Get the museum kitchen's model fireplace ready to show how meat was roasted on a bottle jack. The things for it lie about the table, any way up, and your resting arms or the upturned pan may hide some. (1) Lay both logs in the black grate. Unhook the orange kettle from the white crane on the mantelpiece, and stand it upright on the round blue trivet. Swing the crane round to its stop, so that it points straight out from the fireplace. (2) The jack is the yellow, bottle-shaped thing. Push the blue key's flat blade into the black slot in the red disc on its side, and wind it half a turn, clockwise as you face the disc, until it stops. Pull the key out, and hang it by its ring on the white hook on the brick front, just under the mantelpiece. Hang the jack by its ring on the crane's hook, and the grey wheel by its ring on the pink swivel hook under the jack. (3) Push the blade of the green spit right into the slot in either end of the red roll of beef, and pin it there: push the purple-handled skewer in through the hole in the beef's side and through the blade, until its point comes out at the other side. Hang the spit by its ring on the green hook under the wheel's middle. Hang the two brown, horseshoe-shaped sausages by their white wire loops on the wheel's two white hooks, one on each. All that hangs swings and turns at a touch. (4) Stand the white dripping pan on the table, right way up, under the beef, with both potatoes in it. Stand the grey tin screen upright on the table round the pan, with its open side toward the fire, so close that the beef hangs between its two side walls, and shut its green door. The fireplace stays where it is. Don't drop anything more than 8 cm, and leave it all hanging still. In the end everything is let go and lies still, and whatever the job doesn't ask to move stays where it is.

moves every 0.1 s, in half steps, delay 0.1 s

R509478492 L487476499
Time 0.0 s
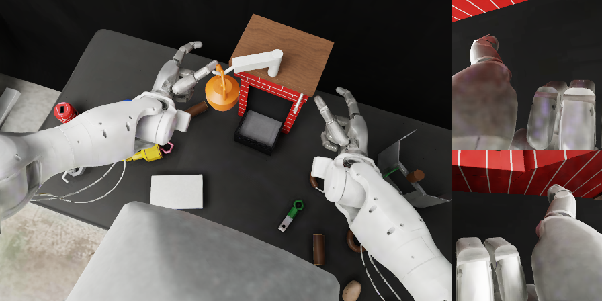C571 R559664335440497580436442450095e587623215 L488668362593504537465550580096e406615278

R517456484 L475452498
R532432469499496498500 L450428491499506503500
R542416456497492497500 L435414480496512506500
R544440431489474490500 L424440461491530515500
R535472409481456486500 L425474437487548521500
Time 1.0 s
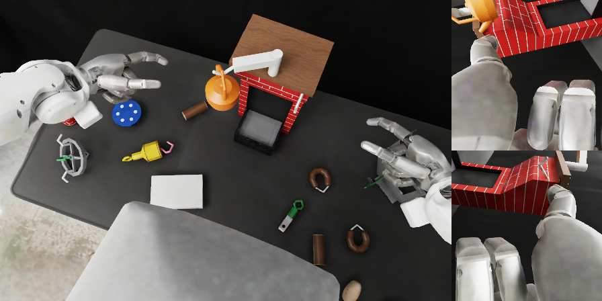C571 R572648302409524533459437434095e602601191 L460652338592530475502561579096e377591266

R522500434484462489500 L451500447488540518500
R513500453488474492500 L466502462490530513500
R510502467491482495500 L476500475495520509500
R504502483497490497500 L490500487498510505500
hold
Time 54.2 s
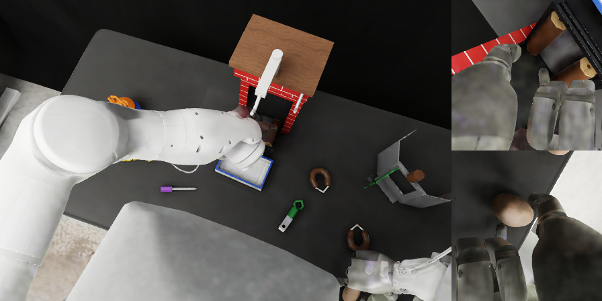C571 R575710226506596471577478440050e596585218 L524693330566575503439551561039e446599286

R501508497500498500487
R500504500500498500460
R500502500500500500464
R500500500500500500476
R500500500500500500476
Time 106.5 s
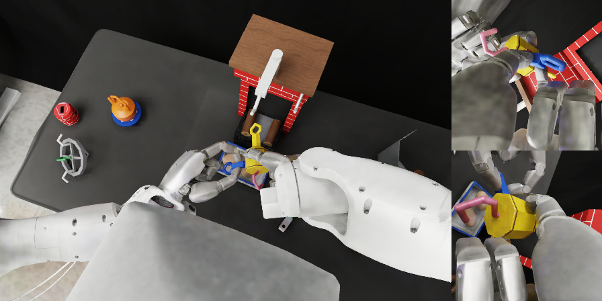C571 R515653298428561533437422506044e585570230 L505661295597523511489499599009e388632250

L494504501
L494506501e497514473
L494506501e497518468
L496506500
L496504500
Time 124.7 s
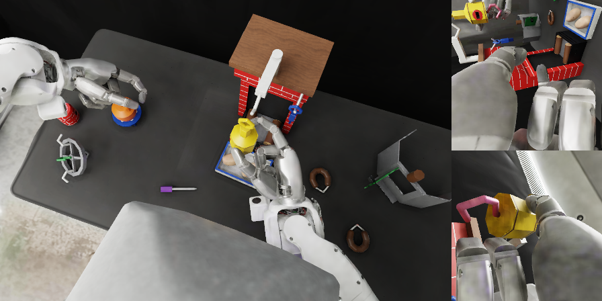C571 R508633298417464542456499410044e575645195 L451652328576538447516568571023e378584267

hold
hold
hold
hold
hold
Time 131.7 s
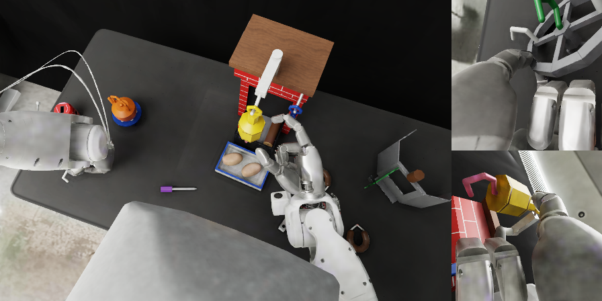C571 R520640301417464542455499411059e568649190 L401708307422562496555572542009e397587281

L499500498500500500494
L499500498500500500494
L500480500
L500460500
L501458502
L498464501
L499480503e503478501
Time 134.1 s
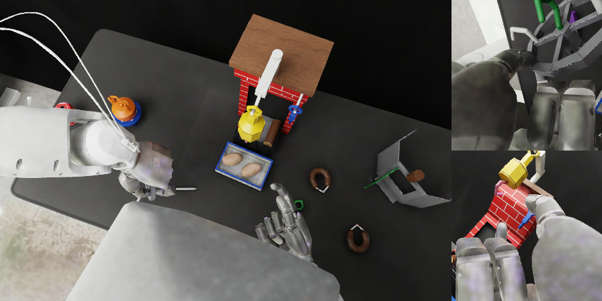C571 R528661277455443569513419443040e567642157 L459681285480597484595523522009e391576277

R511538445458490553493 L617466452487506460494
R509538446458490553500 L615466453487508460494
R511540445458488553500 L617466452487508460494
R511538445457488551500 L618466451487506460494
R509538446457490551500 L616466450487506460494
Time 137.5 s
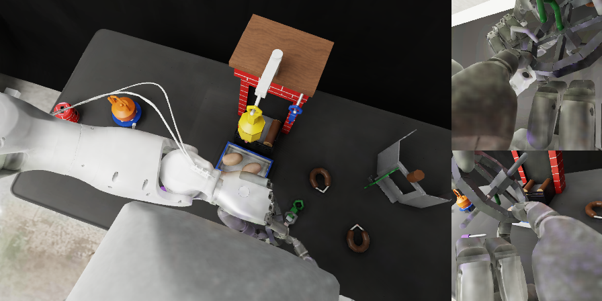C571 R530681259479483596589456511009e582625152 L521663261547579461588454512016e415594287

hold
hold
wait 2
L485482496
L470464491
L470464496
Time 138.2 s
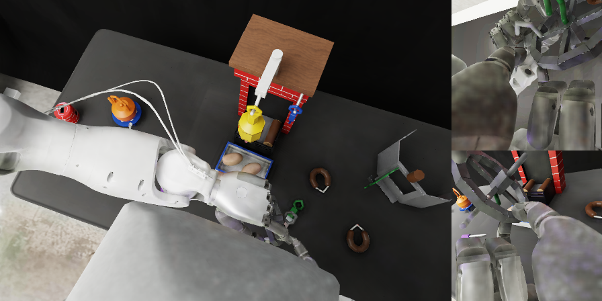C571 R530681259479483596589456511009e582625152 L519660260547579461588454512023e413592287

L475470498
L487484499
L496496502
hold
hold
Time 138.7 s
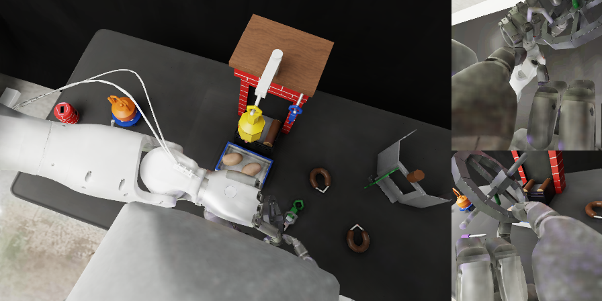C571 R530681259479483596589456511009e582625152 L515655259547579461588454512024e408588286

R510496509506492489495 L478500520487492506500
R520490515512484477495 L460498543476482510500
R522480541519472463495 L438496573463468516500
R521474563526464454495 L418494594451458519500
R518466582529464451495e532506574 L411494601450456519500
R511464591529464451495e529508588 L407494603448454520500
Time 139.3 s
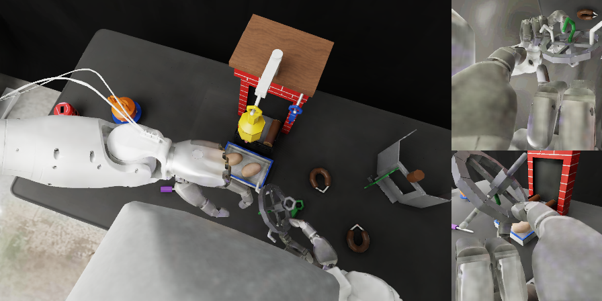C571 R535676270452478585567429520009e587625162 L499655276549571449585475547024e393587279

R503462603531462450495 L407492603448454520500
R494460613531462450495 L408492600448456520500
R486458619529464451495e524476642 L410494600448456520500
R481456623527464451495e529436659 L411494601449456522500
R483458618525468457495e514432649 L411492601449456522500
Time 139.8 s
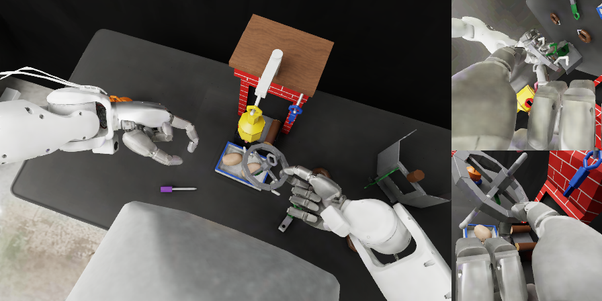C571 R533667298419490557522403514009e592625190 L474654303561553441557523579024e380584269

R480460605524472464495e496436628 L410492600448456520500e484500483
R480470570515484478495 L422494586455462517500e492504491
R484482544508492488495 L432498570461468517500
R491496519502496495495 L453496553472476512500
R498496505 L471496534483484507500
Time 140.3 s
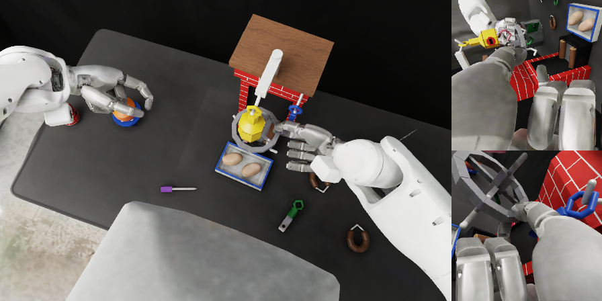C571 R529660318409504542497400502009e592614215 L453652325574540445521564574024e377584266

Re505480507 L487500514493494503500
Re505480507 L497500503
R502496504
hold
hold
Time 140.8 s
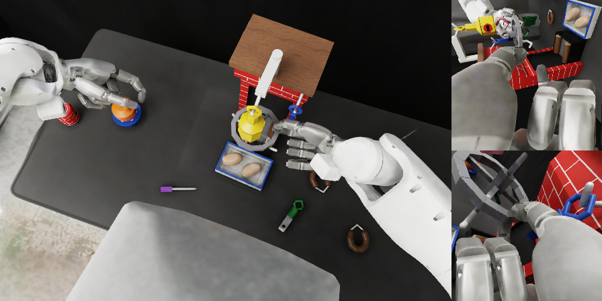C571 R529659319409504542497400502009e592612217 L450652328576538447516568572024e378583267

hold
hold
hold
hold
hold
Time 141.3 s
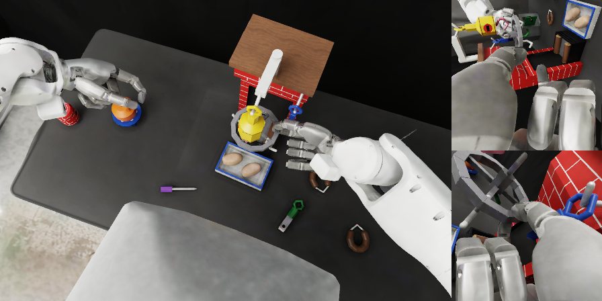C571 R529659319409504542497400502009e592611217 L450652328575538447516568572024e378583267

R495500489
R491500478
R491502480
R493502483e509474501
R493504483e509470505
R493504490
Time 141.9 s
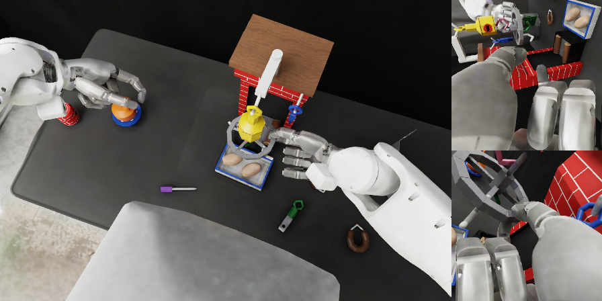C571 R526660314409504542497400503009e594609215 L450652328575538447516568572024e378583267

R493510490
R495512489
R496512491e502486506
R495512493e501482508
R497502497
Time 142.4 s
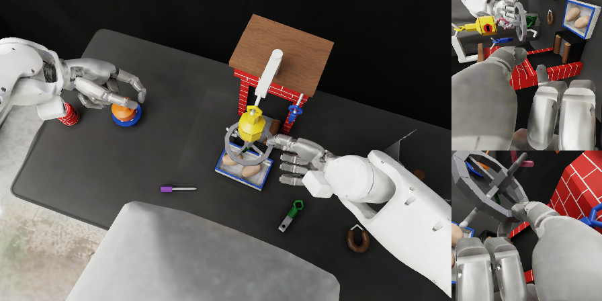C571 R525662311409504542497400502009e594607215 L450652328575538447516568572024e378583267

hold
hold
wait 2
R500500500500500500521
R500500500500500500521
R500500500500500500513
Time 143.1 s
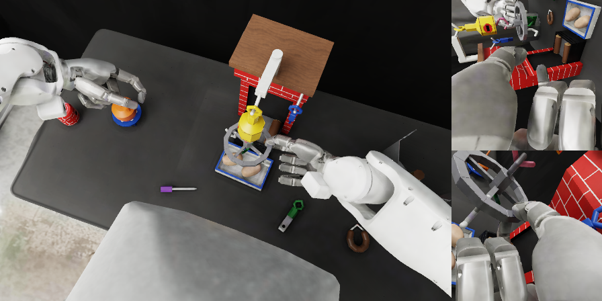C571 R525663311409504542497400502016e594606216 L450652328575538447516568572024e378583267

hold
hold
hold
hold
R522500491
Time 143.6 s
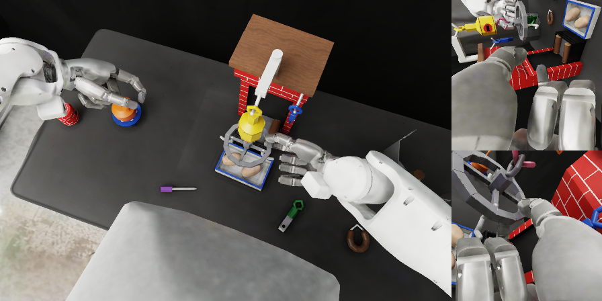C571 R525663311409504542497400502023e595606215 L450652328575538447516568572024e378583267

R544498481
R547500482
R537500484
R520500491e507482495
R506500498e502486506
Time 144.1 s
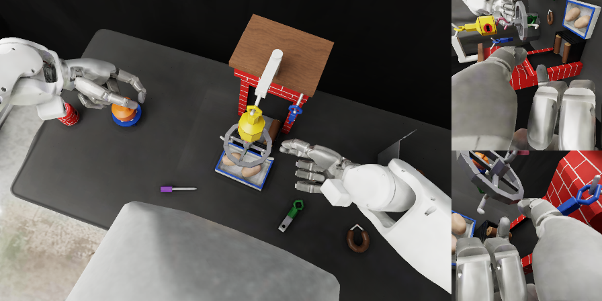C571 R534662307409504542497400502023e597604210 L450652328575538447516568572024e378583267

hold
hold
hold
L479514507503496512500
L460528513507494521500
L431544523511492536500
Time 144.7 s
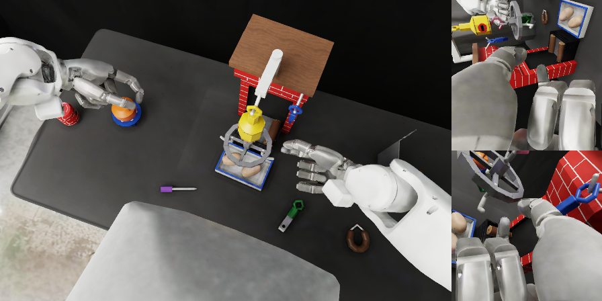C571 R534662307409504542497400502023e598602211 L448654329574543448511568573024e377583266

L412556529516490548500
L403558533517486549514
L403562533518486551514
L401564534518488553530
L402562531517488554525
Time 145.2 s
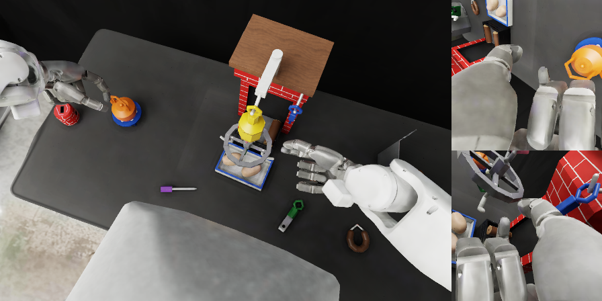C571 R534662307409504542497400502023e598602211 L423669336550579464475553581042e375582264

L403562533516488552523
L403564533516488552513
L404564530518488551507
L408562529518488551500
L423554524513490545500
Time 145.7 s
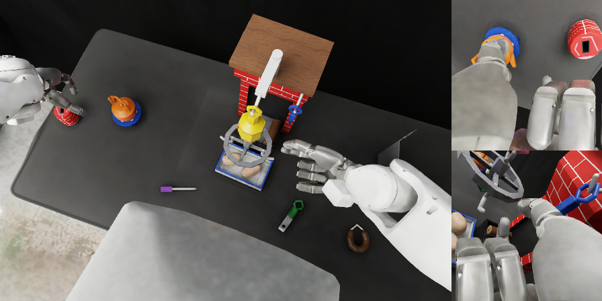C571 R534662307409504542497400502023e598602211 L397685345508598482447519583070e379584268

L439544520511492535500
L456532514508496525500
L469524509505498517500
L485510504503498507500
Le509496507
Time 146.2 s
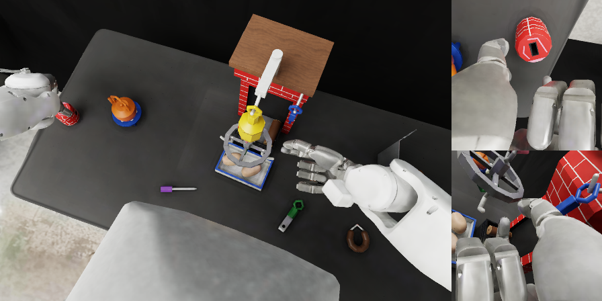C571 R534662307409504542497400502023e598602211 L384694349483598490440498580070e386589274

Le509494507
L504498505
hold
hold
hold
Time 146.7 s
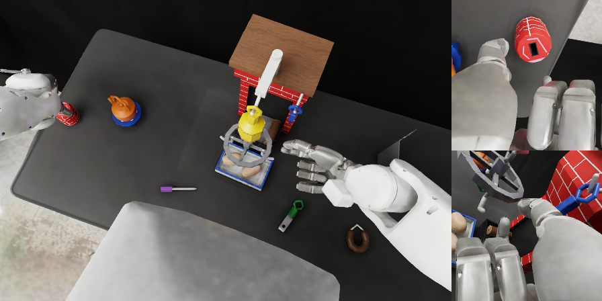C571 R534662307409504542497400502023e598602211 L384694349483598490440498580070e387589275

hold
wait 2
L498522496
L495544493
L494548492
L496542495
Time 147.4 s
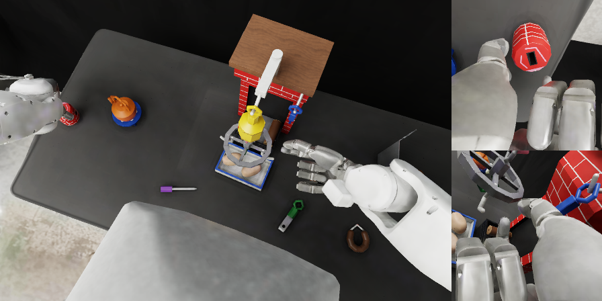C571 R534662307409504542497400502023e598602211 L383699349483598491440497580070e389592276

L498528496499502503482
L500516496498502501482e517504510
L500506500500500500460e512498508
L502500504502500499460
L498500501500500500460
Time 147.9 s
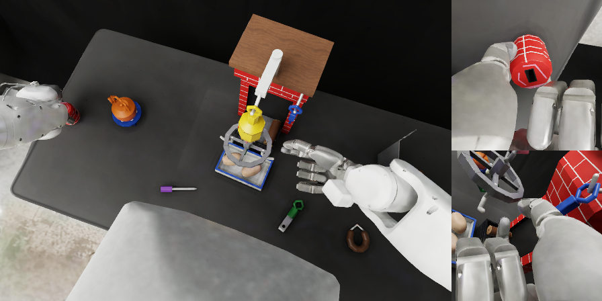C571 R534662307409504542497400502023e598602211 L382705348483598490440498580050e393595278

L498500501500500500460
L500500500500500500460
L500480500
L500458500
L497454503
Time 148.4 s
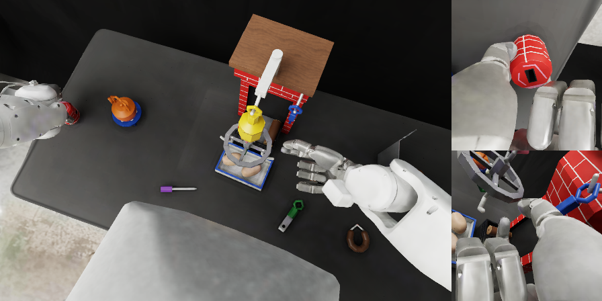C571 R534662307409504542497400502023e598602211 L382702348483598490441498580050e392593277

L498464501
L498480501e501480502
L498494501e507488506
L503498503
hold
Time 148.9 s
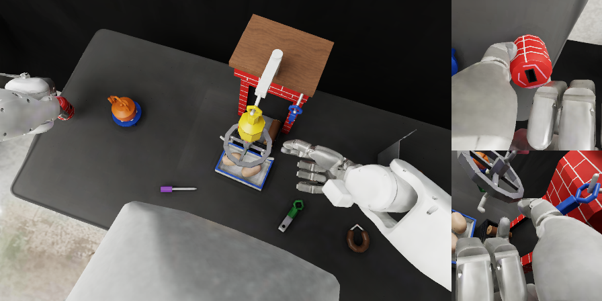C571 R534662307409504542497400502023e598602211 L382696348483598490440497580050e389588277

hold
R500508496509490496500
R503514492518480490500
R506524484528468484500
R508530479537458480500
R510532478539454479500
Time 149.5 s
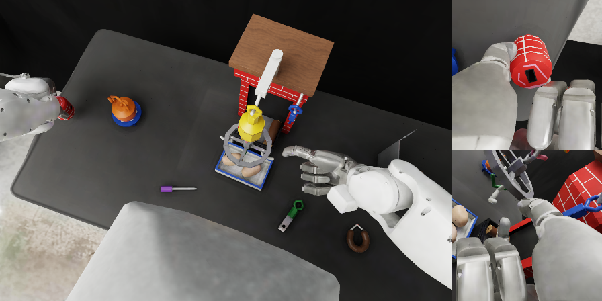C571 R535665305403507524489402483023e597603212 L382696348483598490440498580050e389588277

R510532478541452478500e490498526
R509534476540452476500e490498526
R508530479540452476500
R508532479541452478506
R510532478541452478506
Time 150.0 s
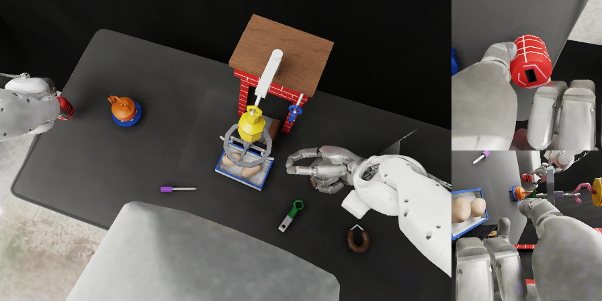C571 R536673299404525489485418445023e594603217 L382696348483598490440498580050e389588277

R508532477541452478506
R508532479543452477500
R510532478543452477500
R510532478541452478500
R508532479540454476506
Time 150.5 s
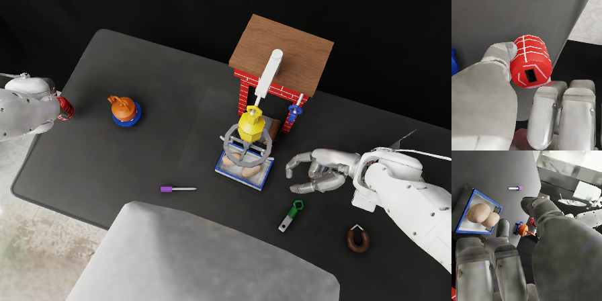C571 R538682291427558463506452413031e592604222 L382696348483598490440498580050e389588277

R508532479540454476506
R510532478541452478500
R510530478543452477500
R508530479543452477500
R511532480541452478500
